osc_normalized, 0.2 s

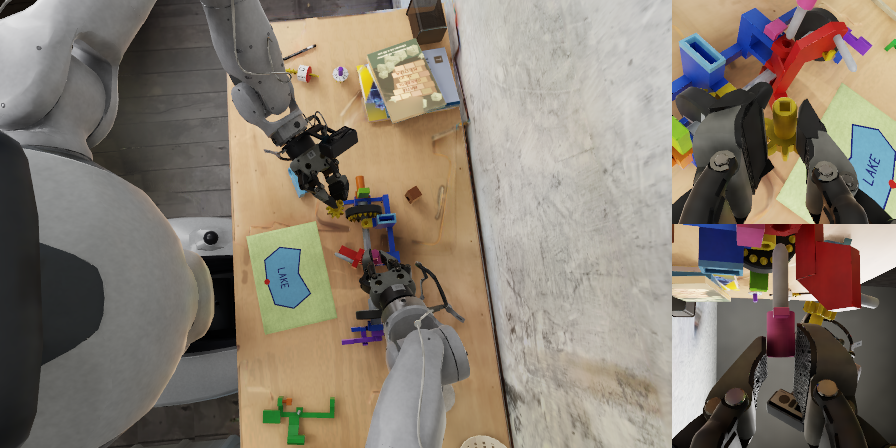R 395 48 173, -13 69 -71, -98 -19 0, 16. L 332 171 158, 49 -82 -31, -74 -58 35, 13. Camera 310 -26 949, 2 19 -98, 99 -10 0

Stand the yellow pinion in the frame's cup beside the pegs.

[0.000, 0.000, 0.000, 0.000, 0.000, 0.000, 1.00, 0.008, -0.007, 0.000, 0.005, -0.013, -0.013, 1.00]
